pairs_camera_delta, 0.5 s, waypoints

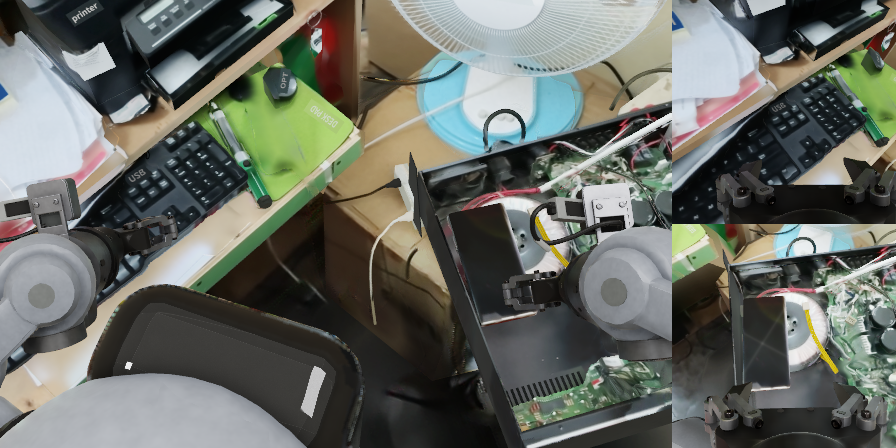R 249 71 965, 2 7 100, 99 -14 -1, 90. L -250 3 1057, 8 -19 98, 98 -16 -11, 90. Camera 1042, 0 -46 -89

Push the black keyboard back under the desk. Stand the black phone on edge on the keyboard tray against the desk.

R: position x=-42 y=-63 z=+56 rotation rx=-9.6 ry=+0.3 rz=-3.0 | L: position x=-1 y=+21 z=+6 rotation rx=-7.7 ry=-5.4 rz=-13.8
